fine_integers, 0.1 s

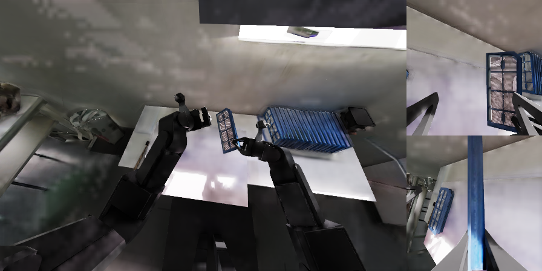R 457 -90 134, 52 63 -57, 21 -75 -63, 17. L 521 70 188, 56 -38 -74, 6 -87 50, 98. Base. Camera 218 26 634, 47 5 -88, 4 -100 -3
45652,-8985,13382,-22886,33,-7613,1709,52092,6993,18839,25396,2823,7492,9838,0,0,0

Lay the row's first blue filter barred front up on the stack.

45441,-6580,13644,-21978,221,-7404,0,52077,6828,18729,25397,2815,7452,9958,0,0,-1
